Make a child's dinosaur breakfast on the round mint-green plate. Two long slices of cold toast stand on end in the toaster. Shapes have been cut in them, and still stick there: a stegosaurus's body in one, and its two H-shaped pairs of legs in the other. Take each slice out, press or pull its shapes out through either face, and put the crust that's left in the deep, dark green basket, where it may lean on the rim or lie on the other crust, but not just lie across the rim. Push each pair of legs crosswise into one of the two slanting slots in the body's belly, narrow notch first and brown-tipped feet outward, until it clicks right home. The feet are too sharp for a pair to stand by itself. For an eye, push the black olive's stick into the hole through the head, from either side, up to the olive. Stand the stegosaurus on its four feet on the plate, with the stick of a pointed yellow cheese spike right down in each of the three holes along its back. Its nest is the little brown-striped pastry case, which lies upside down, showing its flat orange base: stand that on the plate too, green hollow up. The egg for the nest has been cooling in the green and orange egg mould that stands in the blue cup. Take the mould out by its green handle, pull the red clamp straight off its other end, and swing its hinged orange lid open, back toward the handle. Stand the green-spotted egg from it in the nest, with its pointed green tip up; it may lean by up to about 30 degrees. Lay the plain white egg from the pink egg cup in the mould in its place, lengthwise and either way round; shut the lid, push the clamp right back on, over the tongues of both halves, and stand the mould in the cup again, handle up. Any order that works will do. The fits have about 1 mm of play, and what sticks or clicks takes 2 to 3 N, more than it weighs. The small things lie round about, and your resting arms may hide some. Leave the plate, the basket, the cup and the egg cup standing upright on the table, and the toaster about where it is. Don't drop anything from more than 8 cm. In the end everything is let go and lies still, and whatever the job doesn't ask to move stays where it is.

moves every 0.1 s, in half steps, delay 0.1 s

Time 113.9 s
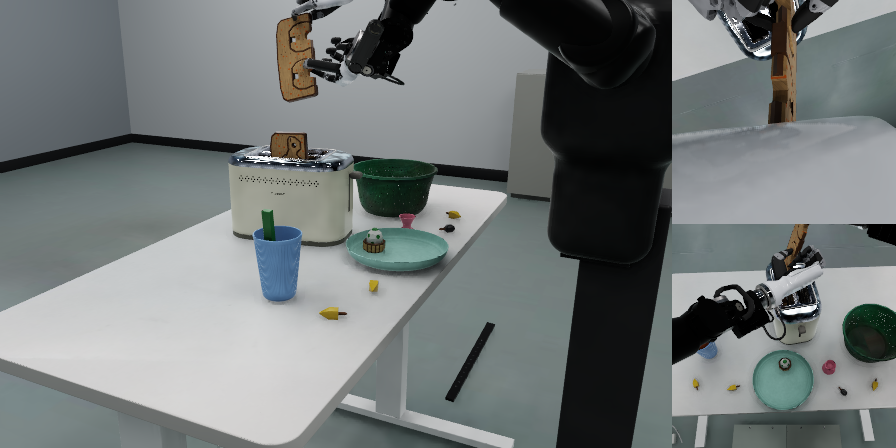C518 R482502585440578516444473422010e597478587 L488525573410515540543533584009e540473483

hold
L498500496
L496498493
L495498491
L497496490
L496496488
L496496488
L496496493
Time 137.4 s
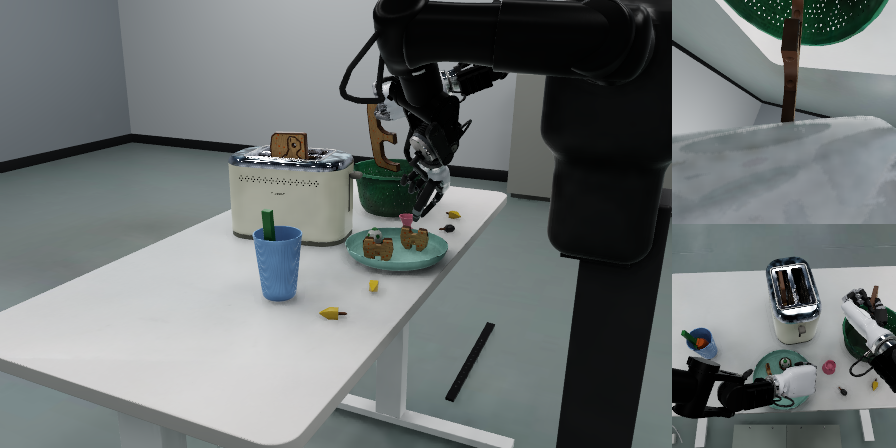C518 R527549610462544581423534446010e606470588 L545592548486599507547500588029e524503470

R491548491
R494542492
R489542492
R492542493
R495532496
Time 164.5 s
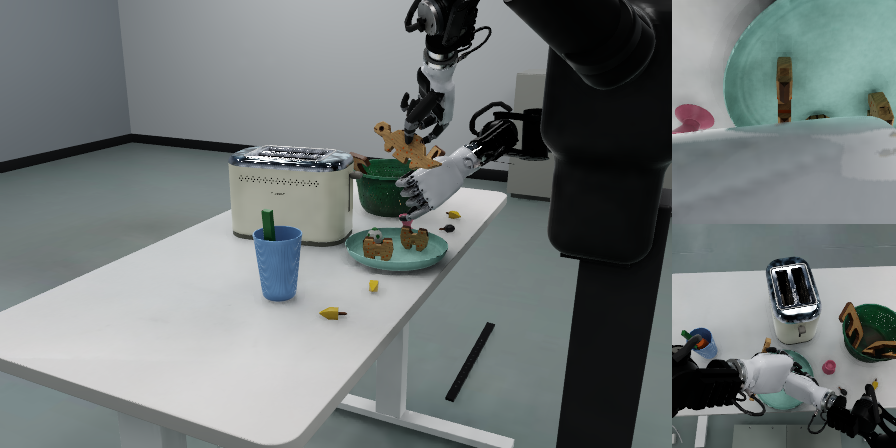C518 R537595551460589523451500413030e639564585 L536552525460591486554535576010e535466447

R502524499
R502522499500504500500
R502518499
R502516499e500498504
R500510500e499496507
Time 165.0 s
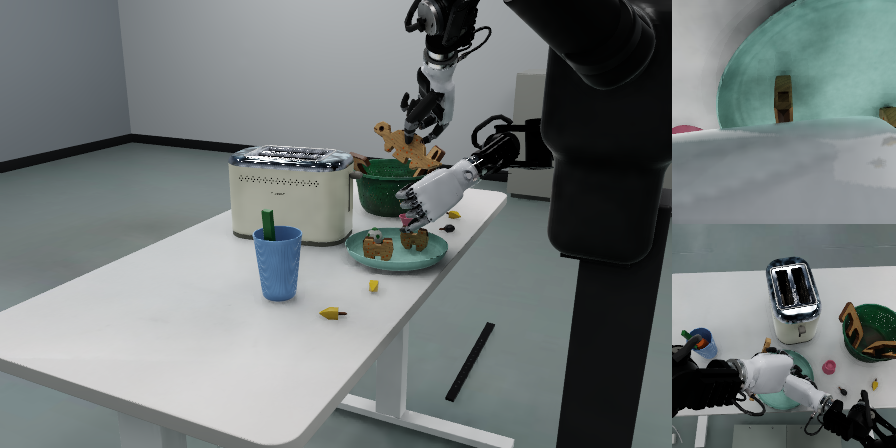C518 R538601551462589524447500415030e641565582 L536552525460591486554535576010e535466447

R501510502
R500512500
R500514500
R502510499500500500472
R502504499500500500472
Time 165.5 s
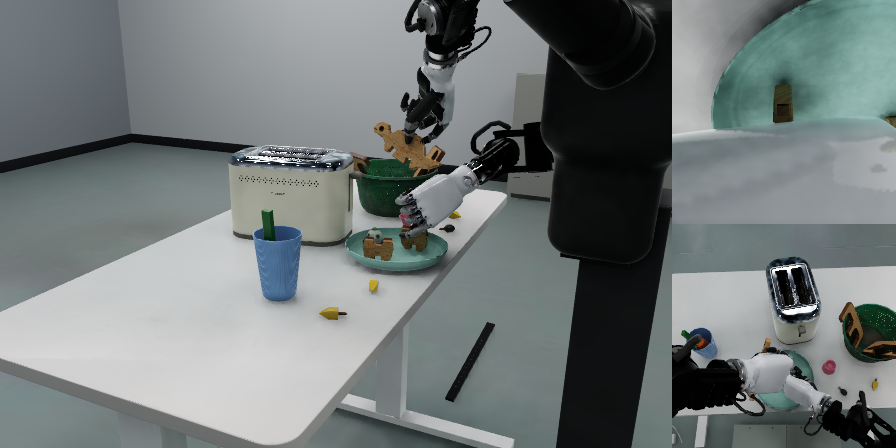C518 R538604551462589524446500416020e641565582 L536552525460591486554535576010e535466447

R502502499500500500494
R500500500500500500494
R499500498500500500494
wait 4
R500476500 L497498499501498497493
R500452500 L494496497499494494493
R498438505 L486492496500488491493
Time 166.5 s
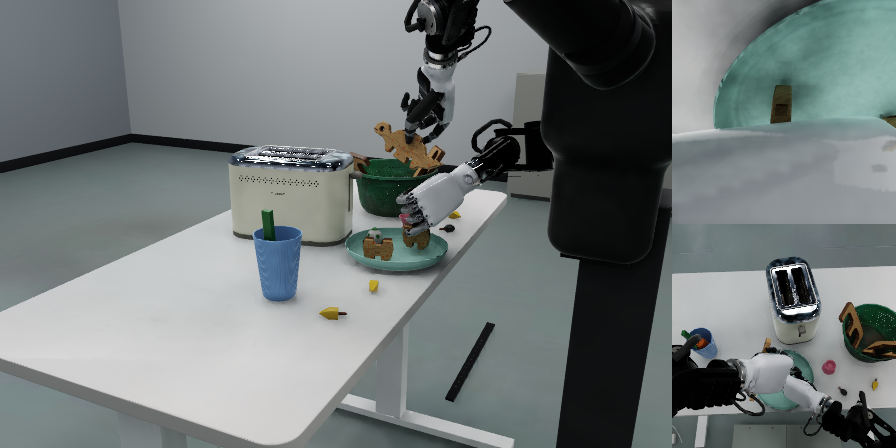C518 R538603551462589524446500416009e641565582 L537552525461591486554535576010e535466447

R500440509501498502494 L482490496501486488493
R505452527506490503494 L478486498501482486493
R509462543510482506494 L478482501502478483493
R511466560522478507494e515446567 L477480503501476481493
R511462567532476510494e513436572 L478480505501476481493
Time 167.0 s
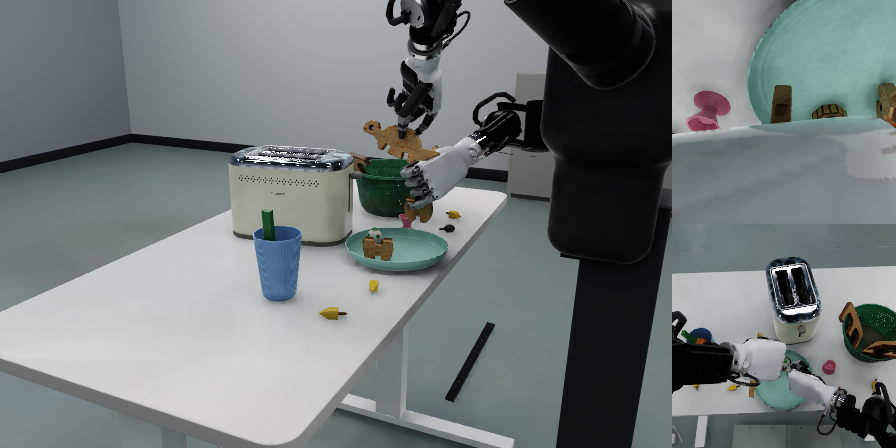C518 R539589556458587525455503411009e641559590 L533549524476595481546528584010e535467445

R511456571541472517494 L481482510500478479493
R514452569544470520494 L484484513500478479493
R515456567548472522494 L487486518500478479493
R516460560547472525494e541432539 L491486518498480479493
R521470548545472526494e545434530 L496490522495482478493
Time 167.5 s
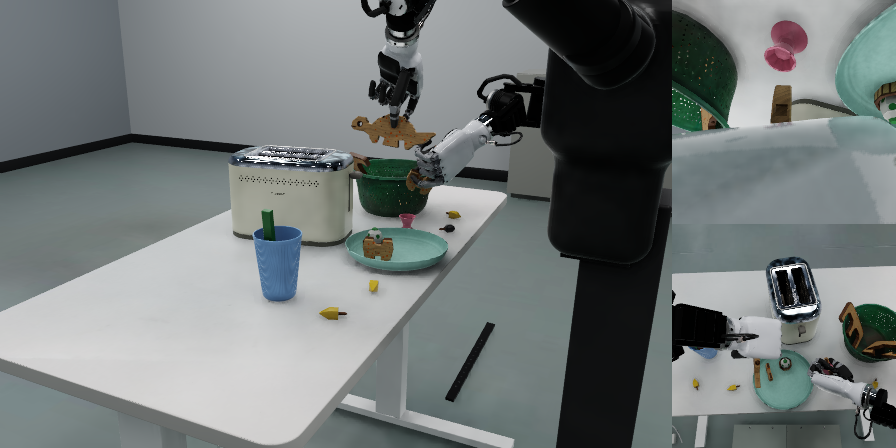C518 R542579571438568539473529408009e647546603 L530544527497598479534521592010e534468445

R522476545545472526494 L501492527496484480493
R524486533544472527494 L505498531495486478493
R525490530542474528494 L508500532493486479493
R525498521540474529494 L514506535492486477493
R523500517538474530494e524470503 L518510538492486477493
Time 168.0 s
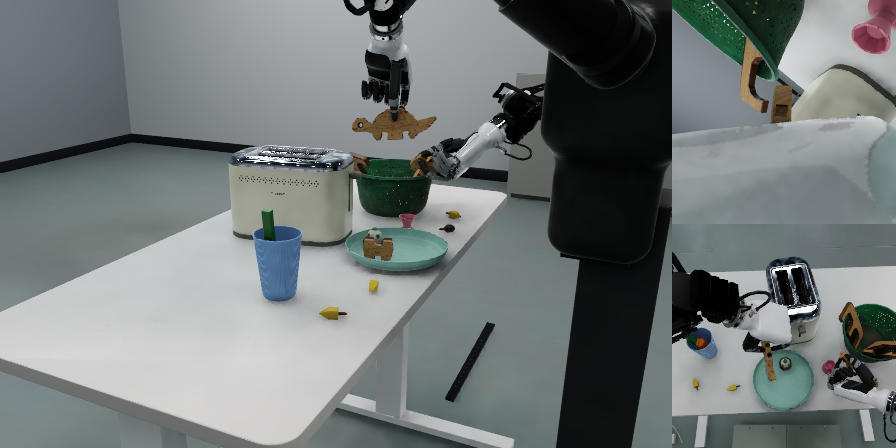C518 R546572582412526540484562423009e658533607 L531542535522595476523519595010e532471454

R522504504538474530494e517478502 L521518536491486475493
R521504500539476531494 L525520534491486475493
R518504488537478535494 L525524530495486478493e484538529
R518504479537480535494 L522526529498486479493e482542521
R515504465532480535494 L518528517498486479493
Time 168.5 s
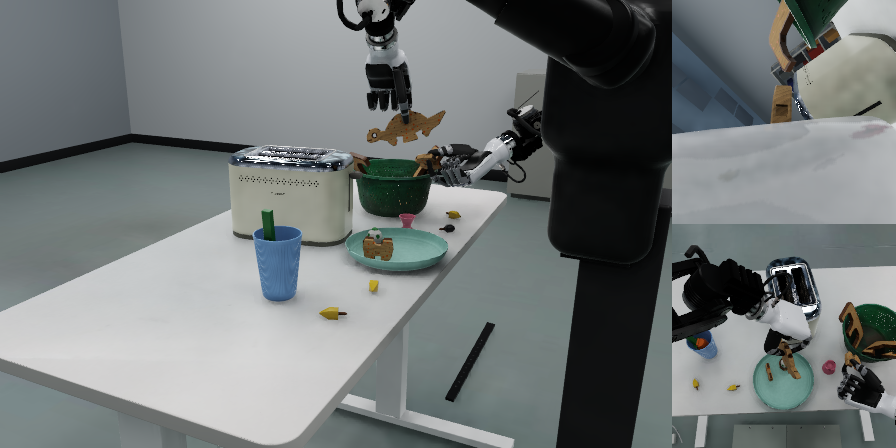C518 R550570581403485520476581446009e662531607 L536545544544586476515519597010e530477464

R513500457530482536494 L516522517498488483493
R510496442530486539494 L513514516500490487493
R507492433528488540494 L510512515501492488493
R505488416527492542494 L508508511502494490493
R504484405529496546494 L506506511502496492493
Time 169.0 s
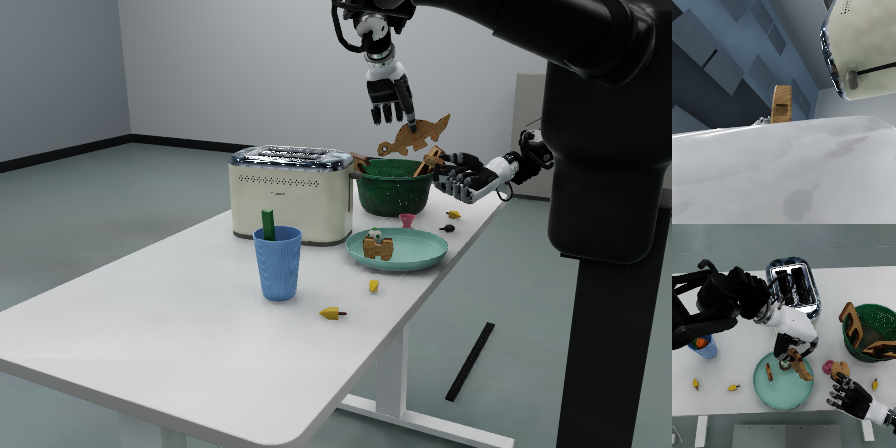C518 R553569567414448496452582467009e662540602 L540549548557579480509518598010e527482466

R503482403526498541494 L501504506e493516499
R502482413523502535494
R499484430524504528494 L497502499
R496486446526504523494 L496500500
R496488463520502517494
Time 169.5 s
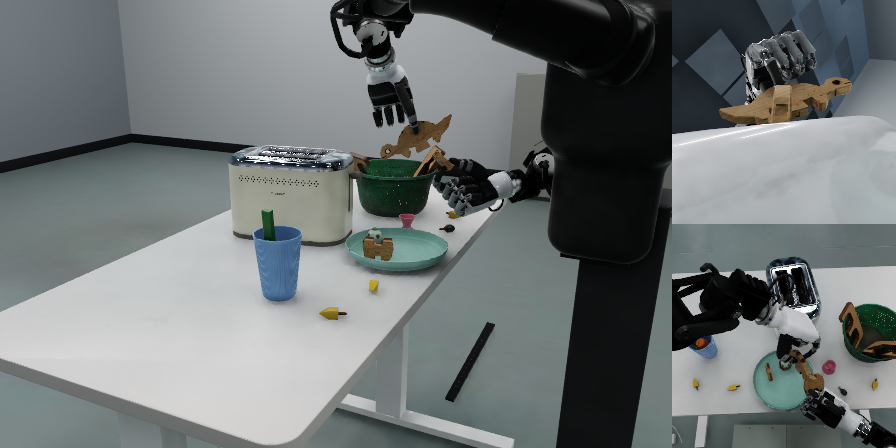C518 R554564546435427479428568488009e660552594 L541550549560578481508517598010e527485467

R497490472515502510494
R497494486507502505494
R498496496
hold
hold
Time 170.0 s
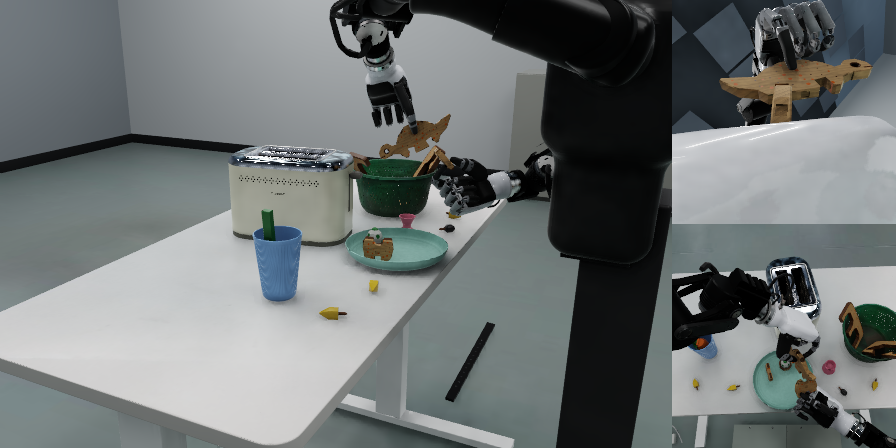C518 R553563541440425473423564494009e659555591 L540550549560578482508517598010e526485467

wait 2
R499492498498504501494
R496488497496506502494
R498490496
R495492498497504499494
R494490501
R492488502
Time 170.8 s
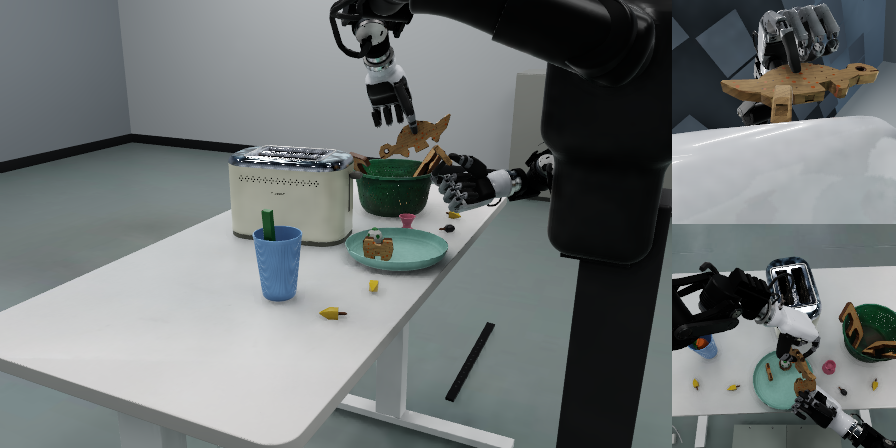C518 R552561541439424476422563496009e659556590 L540550549560578482508517598010e526485467

R490490503
R493492504
R493492504
R492490502
R495492503
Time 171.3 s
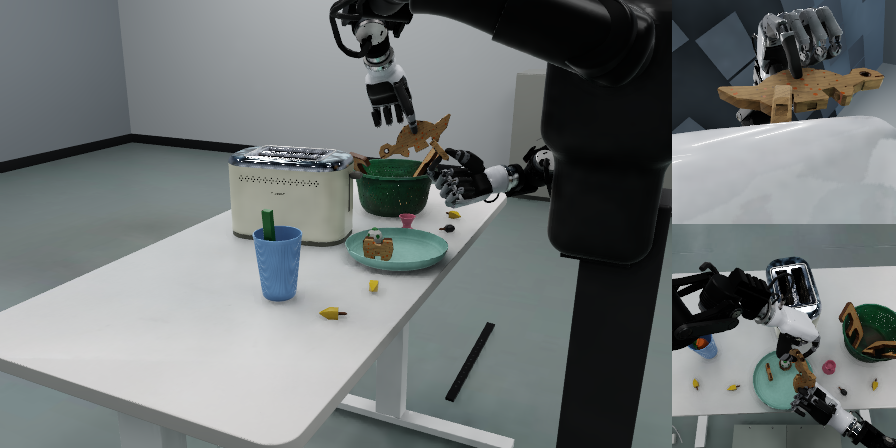C518 R551559541439424477423563496009e658556591 L540550549560578482508517598010e526485467

R493492504
R491490505
R493490504
R493488504
R490486503
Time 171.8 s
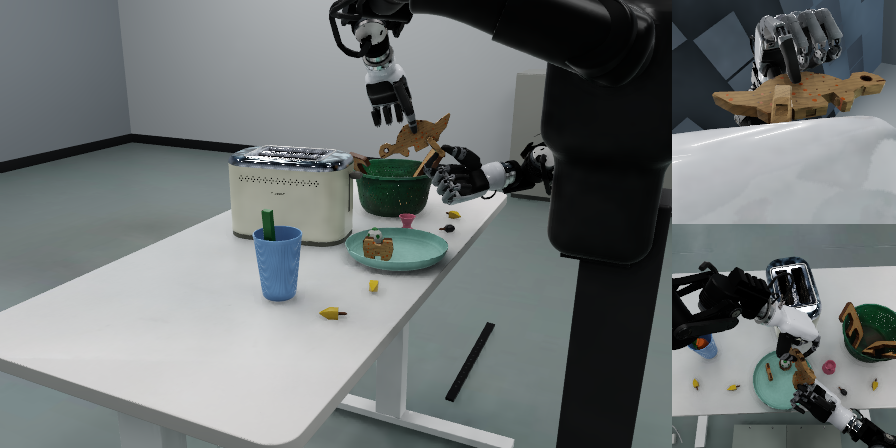C518 R549557541439424477423564496009e657556591 L540549549560578482508517598010e526485466

R492490502
R493490504
R490488503
R493490504
R496494502
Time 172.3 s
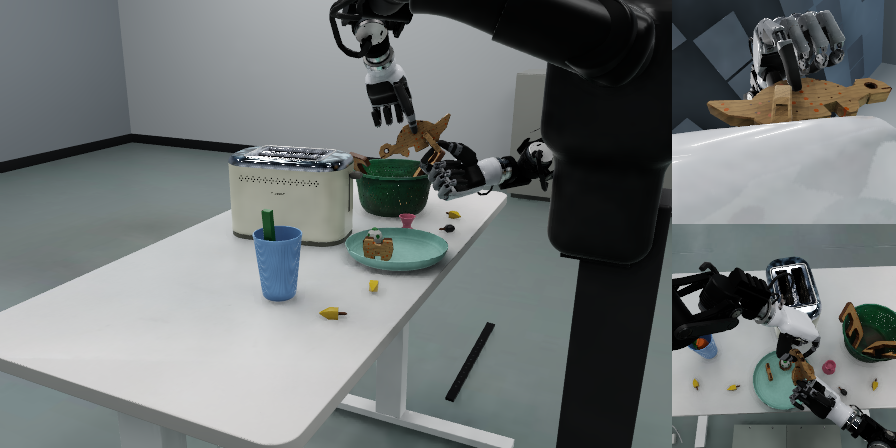C518 R547555542439424477423564496009e655556592 L540550549560578482508517598010e526485467

R496492502
R496492502
R499492503
R500500500500500500494
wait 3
R500500500500500500531
R500500500500500500531
R500500500500500500519
R500500500500500500505
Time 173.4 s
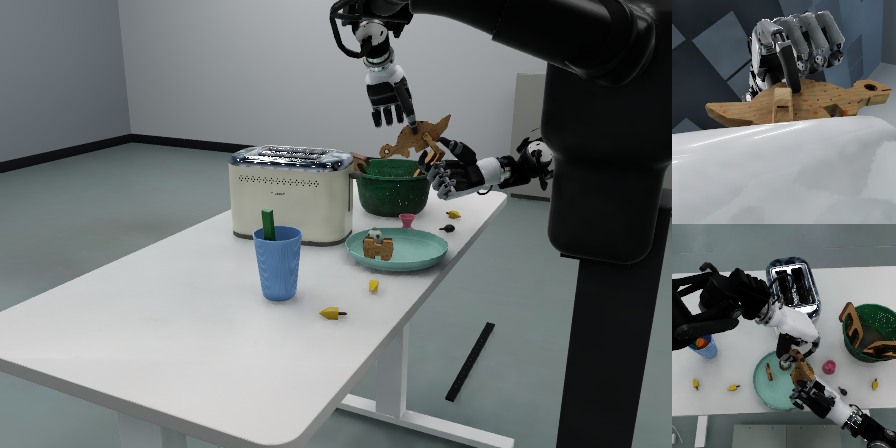C518 R547555542439425476423564496029e655556592 L540550549560578481508517598010e526485467

hold
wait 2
R513516507
R525532514
R520544512511502499500 L498480483499498498493
R508540507520502499500 L495462464496496497493
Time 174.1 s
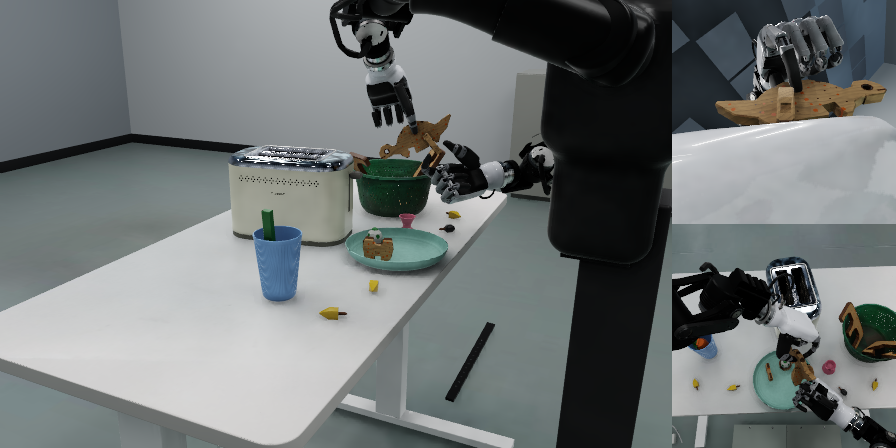C518 R549558543440424476422563497030e657555592 L540549549560578481508517598010e527484465

R494532497530502500500 L497438438499492498493
R487530489538500500500 L500424419502490499493
R481534474545494499500 L500434405504492503493
R479540461552488495500 L500448402507494505493
R479536452554482499500 L508474405513494502493e520506376
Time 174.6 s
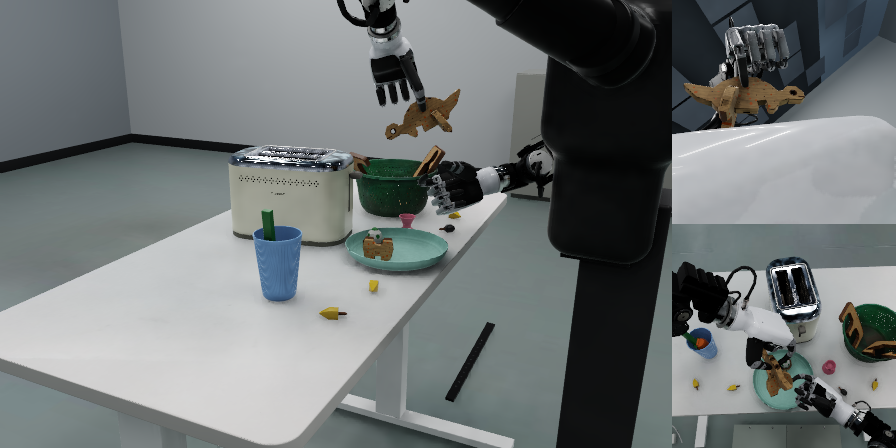C518 R548566540440434455422561513030e655555594 L541537533562576483504518598010e528477449

R481526447554476503500 L510494411515494503493e526522378
R479522443553474506500 L508510430513492500493
R479514443550472510500 L509510452511492499493
R481508442547470516500 L505508475506496499493
R482504444547468520500 L501504493
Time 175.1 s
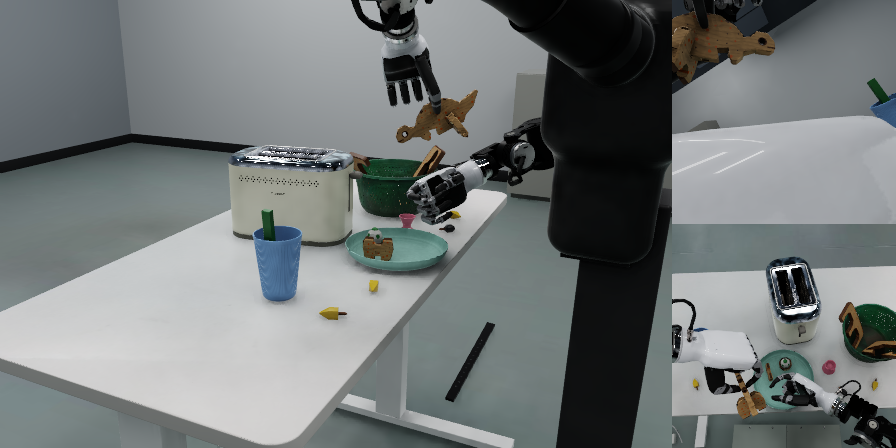C518 R543574524458467416415547524030e638552598 L545535514562579495499508600010e534480424

R484500445545468526500
R484498448545468528500
R485500454542466528500
R484498461541466530500
R484500470540466533500
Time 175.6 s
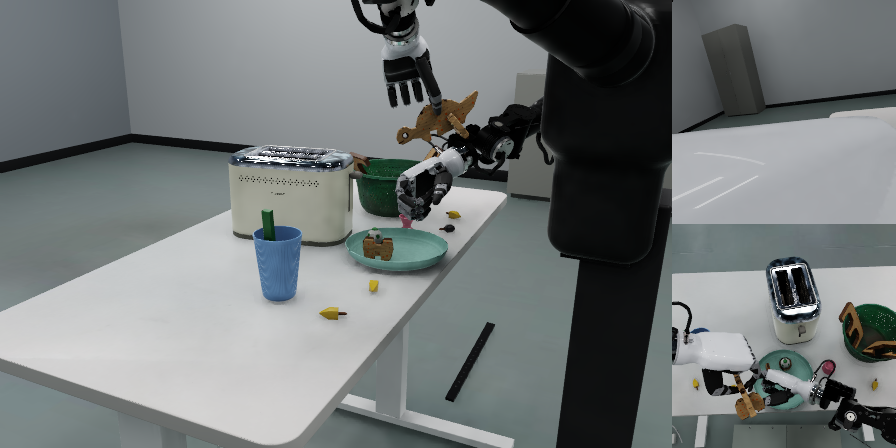C518 R540575512487495401403520512030e622548599 L545535513562578495499507600010e534480422

R484502474540466533500
R484506483538468534500
R484506491538468534500
R484512499537466532505
R482514505537466532505
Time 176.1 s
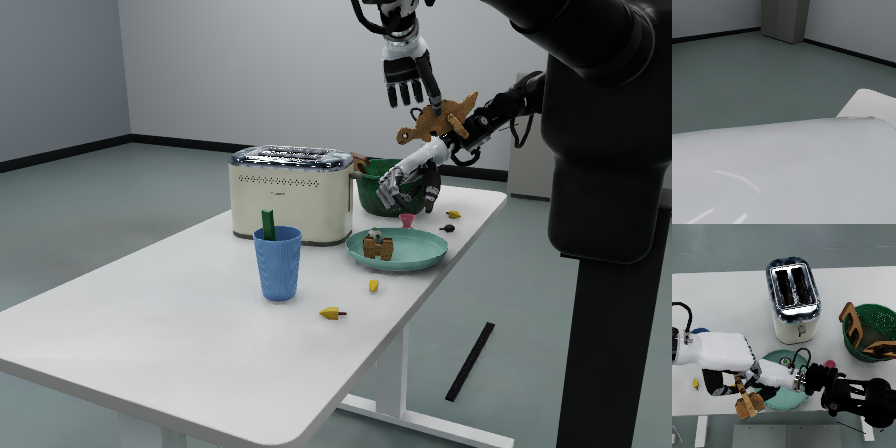C518 R537577506515535407403488480031e607538597 L545535513562578495499507600010e534480422

R480518513537468532500
R480518517537468532500
R479522525539468531500
R477522530539468531500
R474522536539466531500
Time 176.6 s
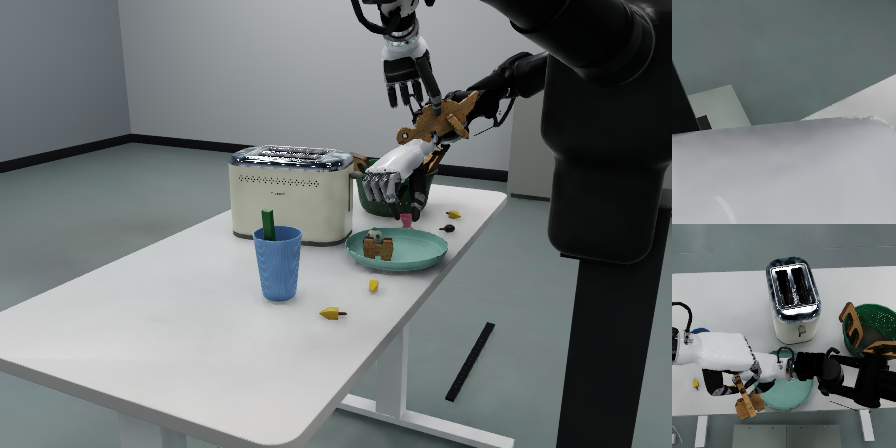C518 R533582510525566429418475448032e598529595 L545535513562578495499507600010e534480422

R472524542539466531500
R471524547539466531500
R470524550541466530500
R469522548540468529500
R470520545538468525500
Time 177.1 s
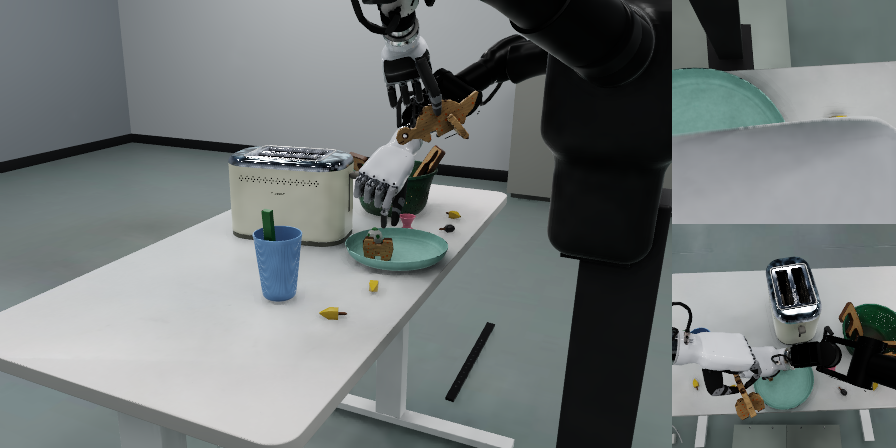C518 R527589521519592466446481418032e592521591 L545535513562578495499507600010e534480422

R471518540533468519500
R471516536529470516500
R479512525520478512500
R486508516514484509500
R494504510507492505500e490480485
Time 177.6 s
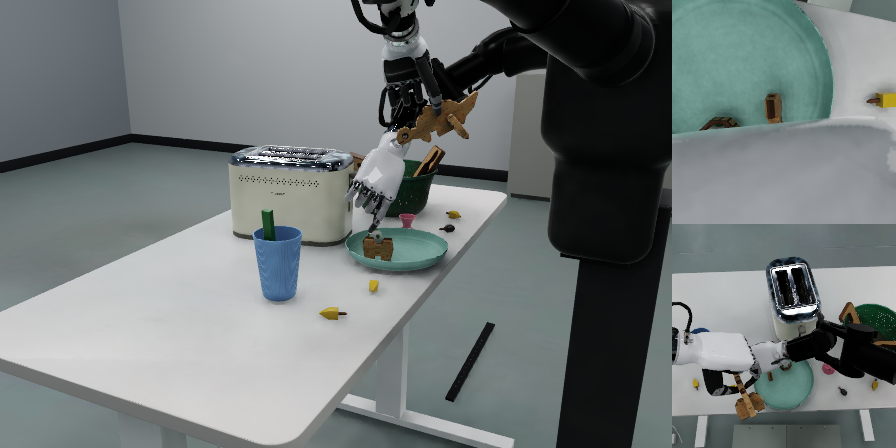C518 R520593531507600496473498404032e586516585 L545535513562578495499507600010e534480422

R497502504e493482490
hold
hold
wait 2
R497516504
R497528506500498500500
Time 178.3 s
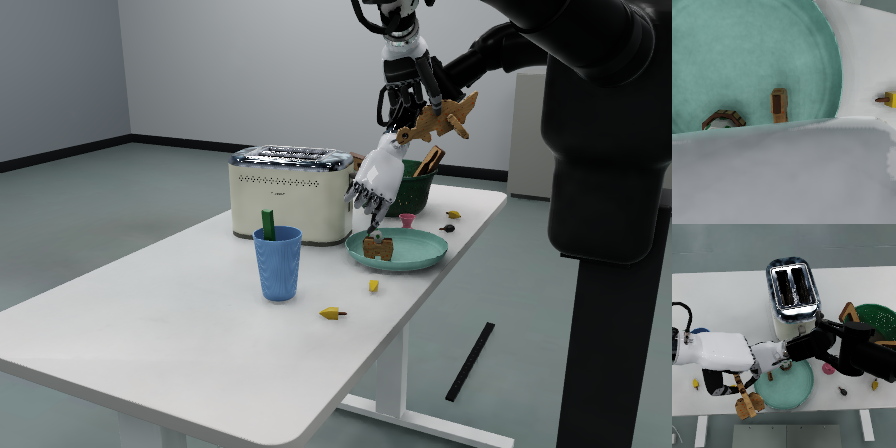C518 R519594532505600499476501403032e585514583 L545535513562578495499507600010e534480422

R500530504
R501524502
R503522501e493506486
R503520501e493504486
R499516503
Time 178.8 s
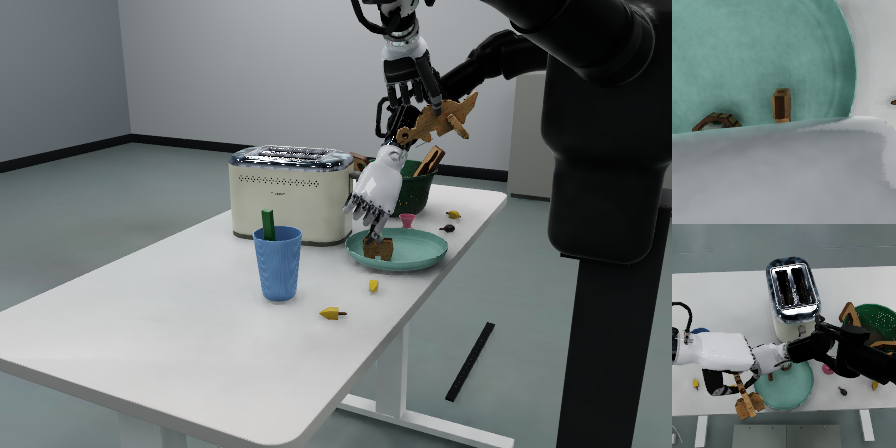C518 R519600533505600499477500403032e584518581 L545535513562578495499507600010e534480422

R498508501
R502512499
R502514499
R503516501
R503510501501498497464
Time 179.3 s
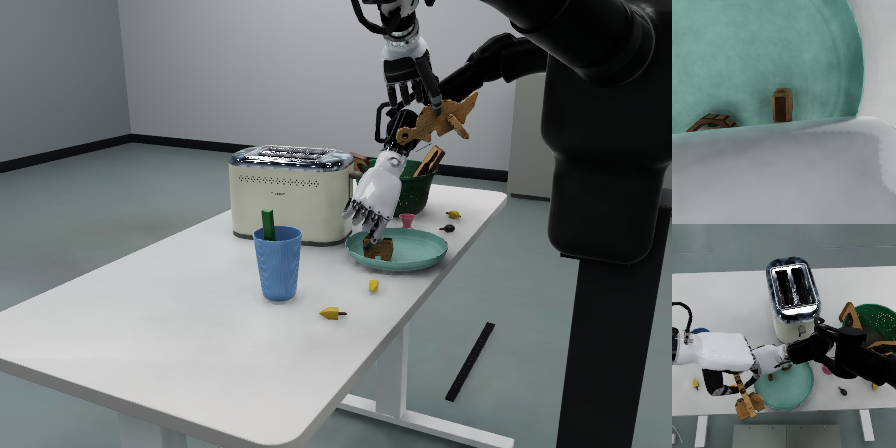C518 R519603533505600499477501403032e584519580 L545535513562578495499507600010e534480422

R502504499501498497464
R501502497500500500489
R501500497498500501493
R501502502500500500493
R502502504500500500493
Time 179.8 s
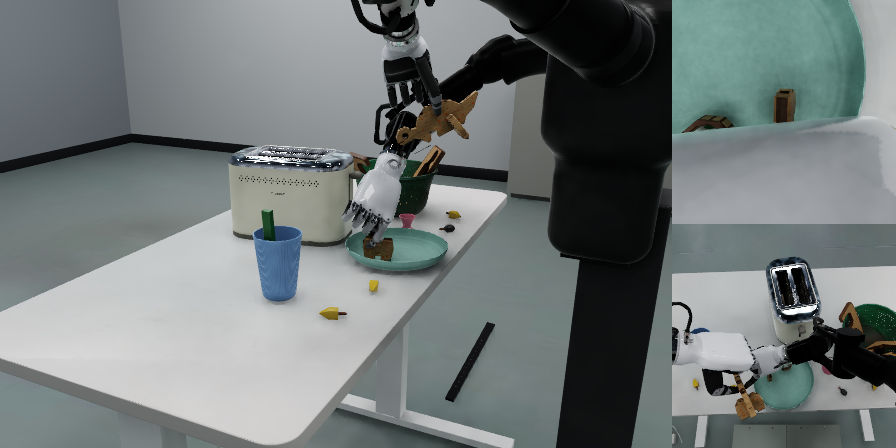C518 R519604533505600500478501402010e583520579 L545535513562578495499507600010e534480422

hold
hold
hold
hold
R500476500 L495500503499496498493
R500452500 L490502507497494495493
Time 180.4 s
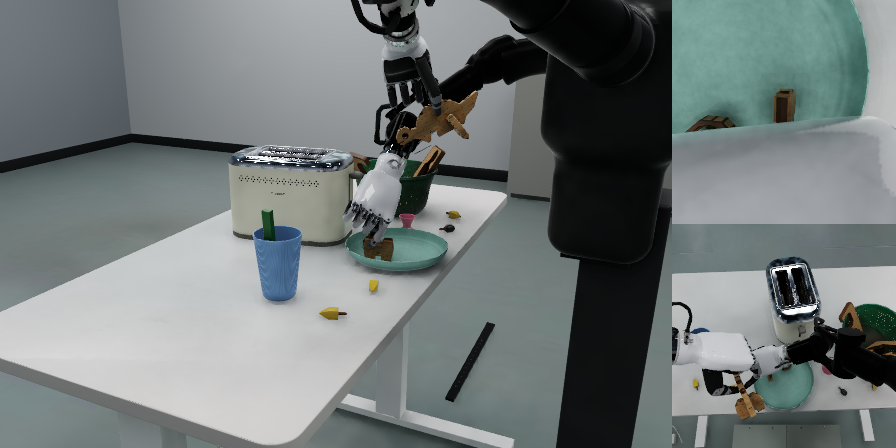C518 R519603533506600500478501402010e584519580 L545535513562578495499507600010e534480423

R497436499497502499493 L484506513495490491493
R499438498 L482508517496488488493
R503460496490510494493 L475510522495484487493
R510480493481518490493 L473510526494482485493
R519494490472526481493 L469512528495480482493
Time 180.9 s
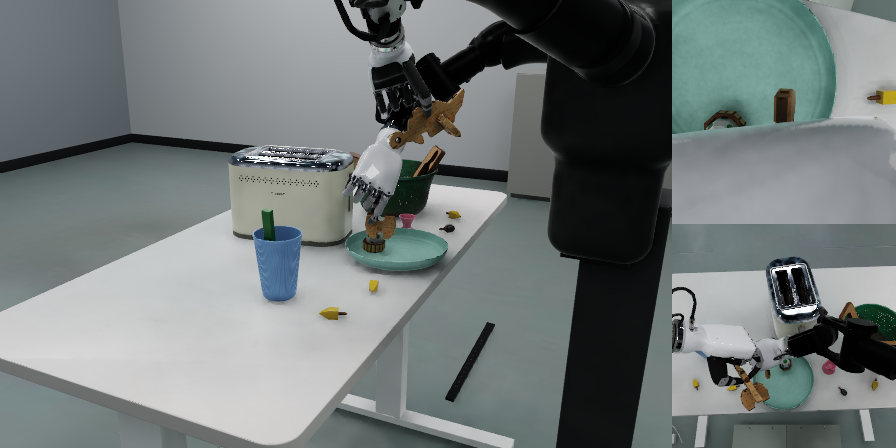C518 R520592532508600495475498403010e585512583 L541537517569573499490510599010e532481426

R524496485465532476493 L469514530494478480493
R525494487461534473493 L467516531491478480493
R523492488461536473493 L469514530491478480493
R520490491460536471493 L469514530494478480493
R522490491460534471493 L468514529494480480493
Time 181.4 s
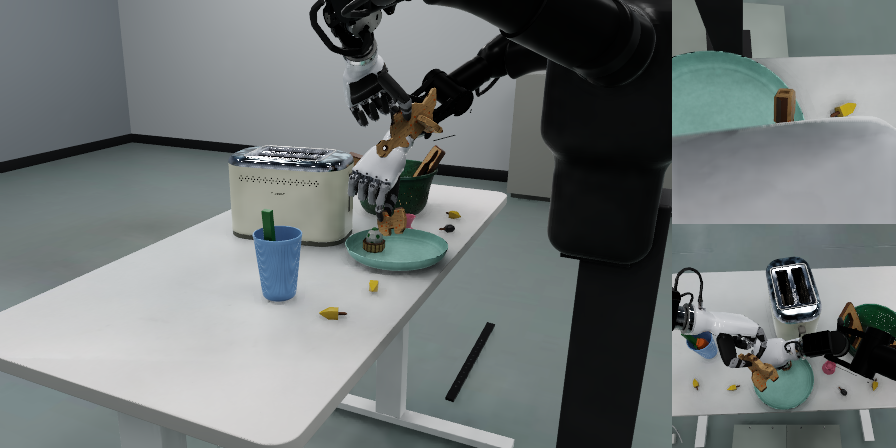C518 R526589528523587457443476421010e591518591 L532540526580559512472519594010e528483434

R520490491459532470493e527522524 L469514528492480481493
R520490491459532470493e527522522 L473514526493482483493
R519490497461532469493 L478512523495486487493
R518490495460530467493 L479510520495486487493
R514490497460530467493 L483508516496488488493
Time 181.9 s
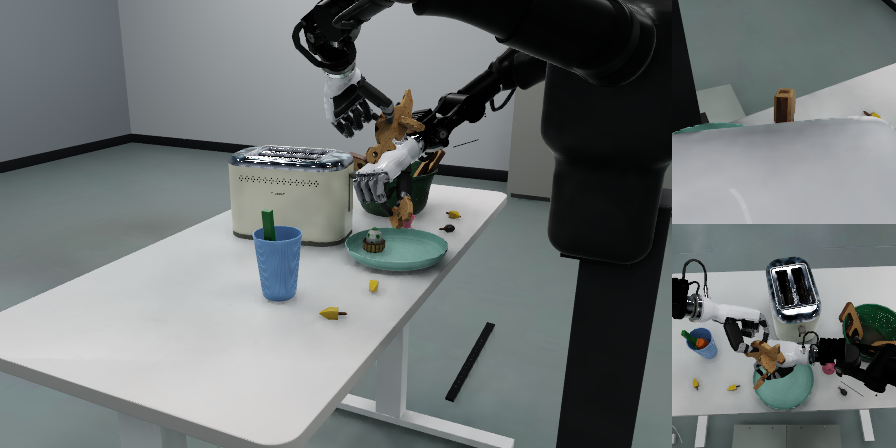C518 R530585525525557422416472453010e598525597 L524542532586547523461529588010e525486441

R513492495460530467493 L484508513496490493493
R513492495459528465493 L490504510497494495493
R515492494457526466493 L492502506497496495493
R512494496457524466493 L495502503
R512496496458524463493
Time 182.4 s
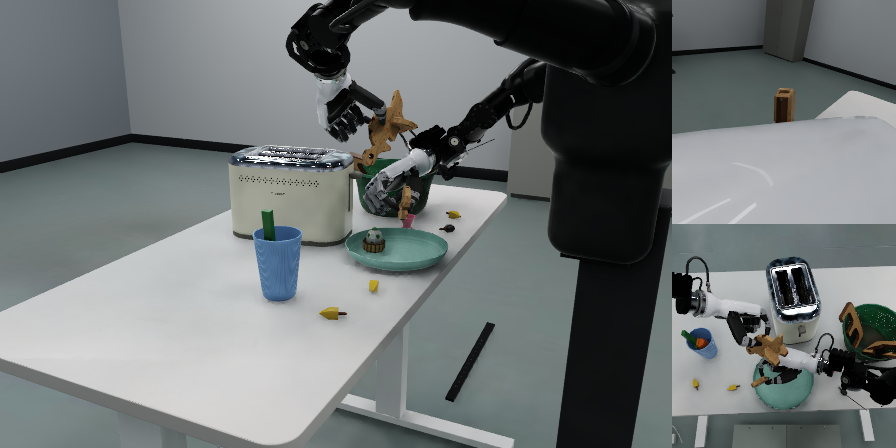C518 R533582524513517402402489485010e607534600 L521544535587542527458533584010e524487444

R509494495456522464493
R510494493455522467493
R509496491455520467493
R509496491454518465493
R507494492453516464493
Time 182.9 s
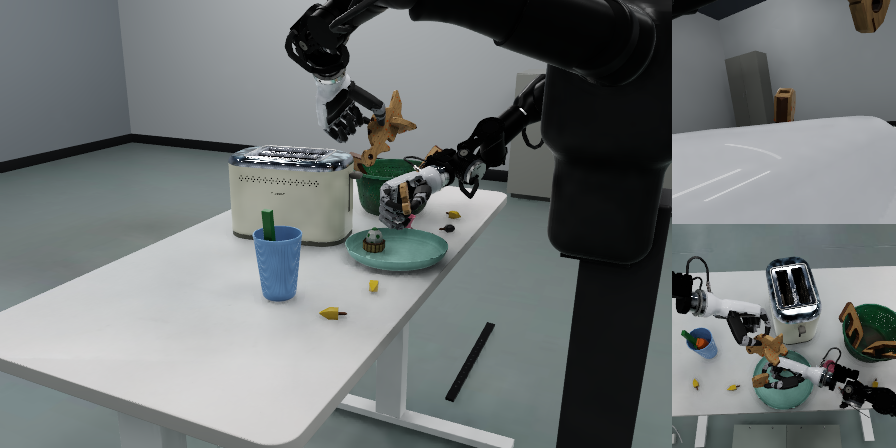C518 R534580523494480402401515503010e613542599 L521544535587542527457533584010e524487445

R506492490453514466493
R504488491451512467493e529538482
R503488489449512468493e530538480
R502484492449512468493
R504482491449508468493
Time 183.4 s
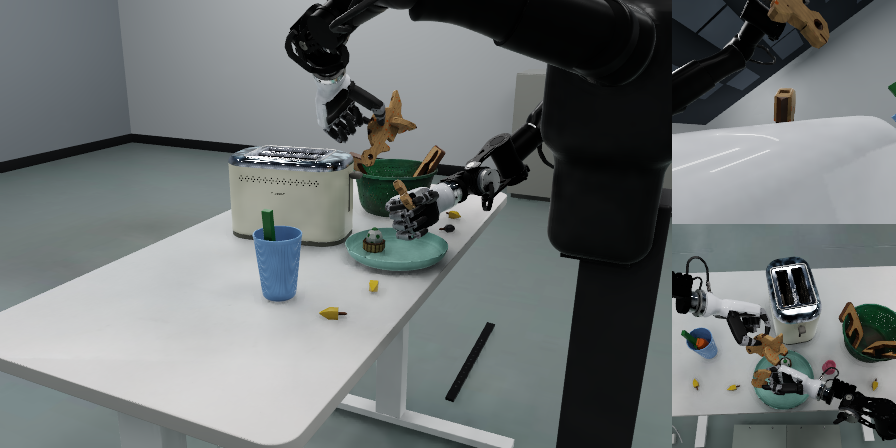C518 R534577522468443424413549501010e621551595 L521544535587542527457534584010e524487445

R503476496448506471493
R504472498448506471493
R502468504447506472493
R502464508447504472493
R501462515446504474493
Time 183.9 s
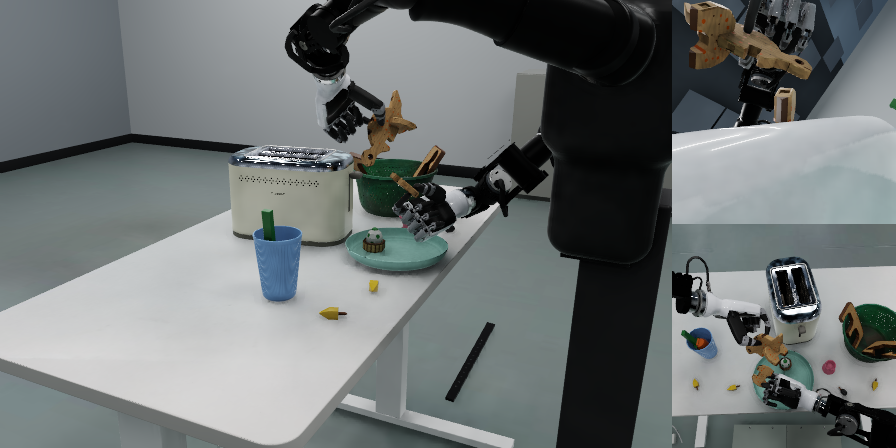C518 R534570523445427459429567477010e626556593 L521544535587542527457534584010e524487445

R502458521447504476493
R502464526454504477493
R502466529460502480493
R501474524471500488493 Le504490503
R500480518480500492493 Le504490503
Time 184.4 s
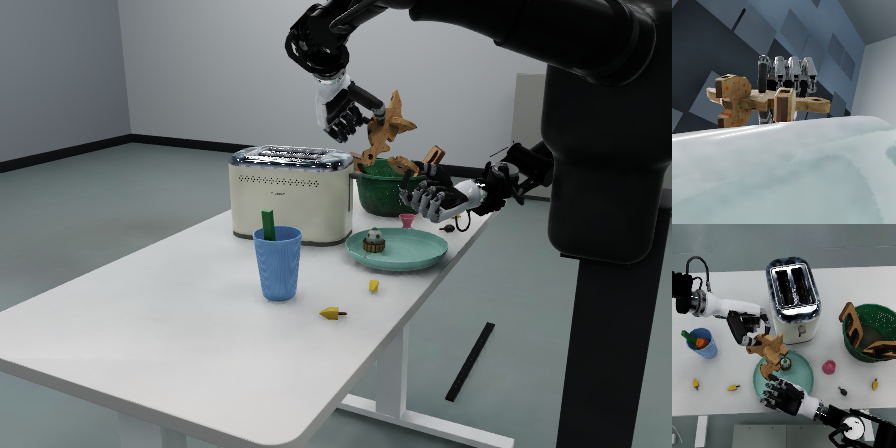C518 R534562528430430490441565452010e631557593 L521544535587542527457534584010e524487445

R500490509491500496493 L503494505
R501496502 L501498502
hold
hold
hold
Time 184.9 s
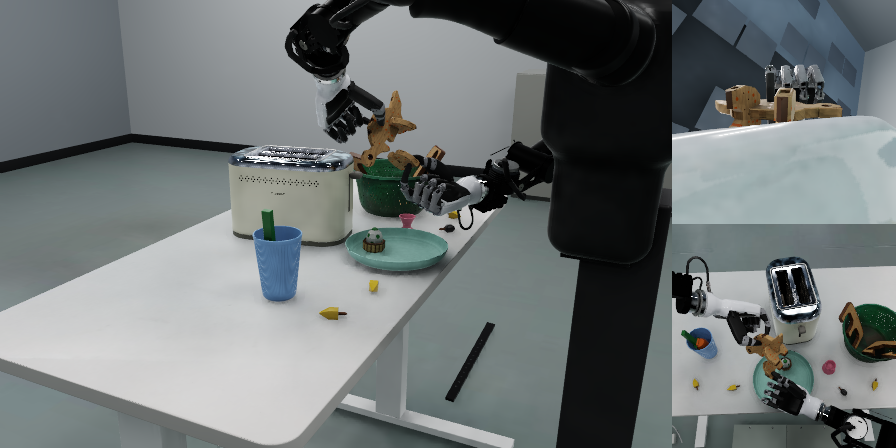C518 R534560531427431496443563447010e633557593 L521544535587542527457534584010e524486445

hold
hold
R497496499505500504493
R494492497507500510493
R489490497506500508493
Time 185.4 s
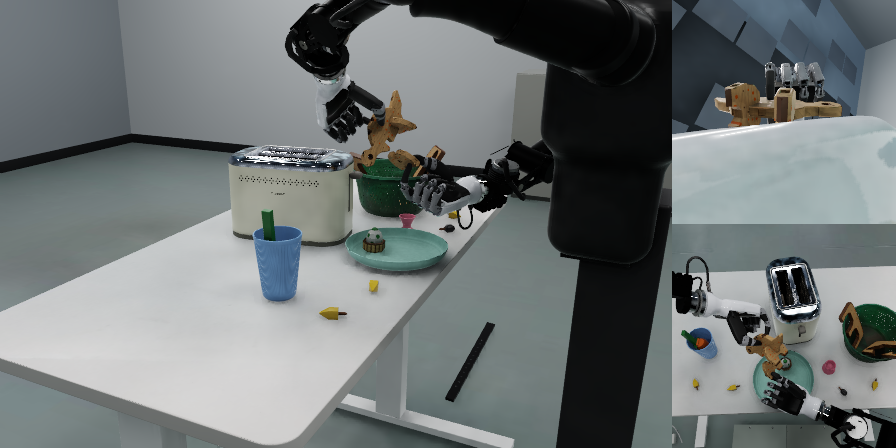C518 R535560530428431494443563448010e632557593 L521544535587542527457534584010e525486445

R489488497503500505493
R489488497
R487488498
R491492500
R493490499
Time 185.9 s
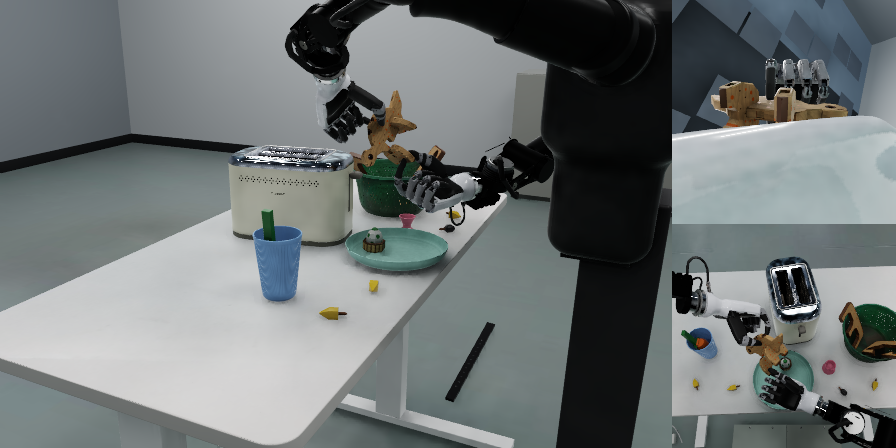C518 R532557530431428492440563450010e630556593 L521544535587542527457534584010e525486445

R490490498
R492490498
R492490498
R489490497
R492490498
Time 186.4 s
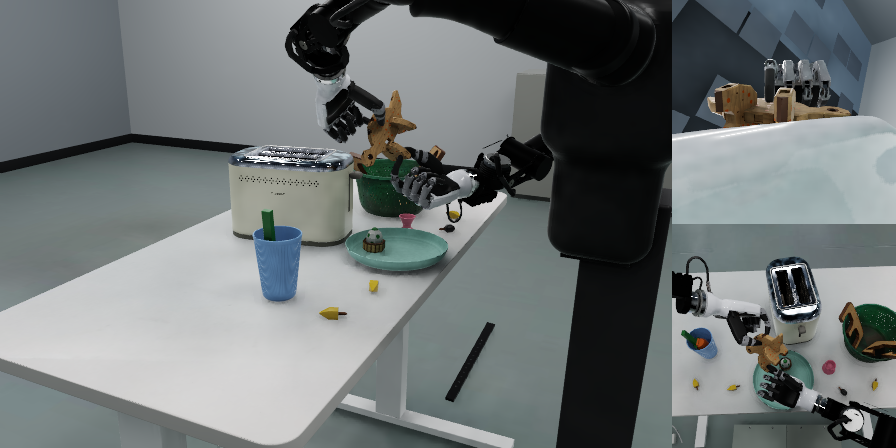C518 R530556530431428492440563450010e629556593 L521544535587542527457533584010e525486445

R500500500500500500493
R500500500 L504500500
L504500500
hold
R507506501
R513512502
R514516504
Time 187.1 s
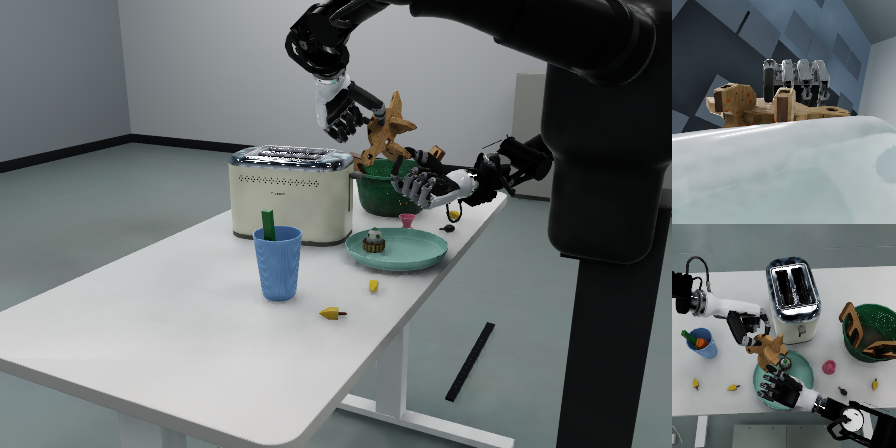C518 R531556529431428492441563450010e629556593 L521544535587542527458534584010e525486445

R508512502 L496500500
R506510503 L496500500
R508510502
R511512503
R513514502
